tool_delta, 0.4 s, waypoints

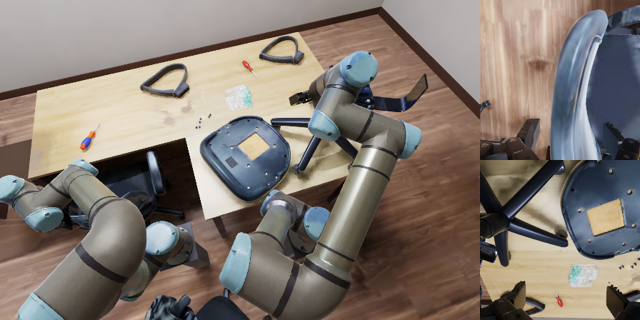R 212 642 563, -13 86 49, -96 1 -28, 87. L -669 934 238, 0 100 0, -26 0 97, 76. Camera 1083, -2 89 46, 100 2 0

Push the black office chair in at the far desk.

R500500500500500500501 L499490406500500500499
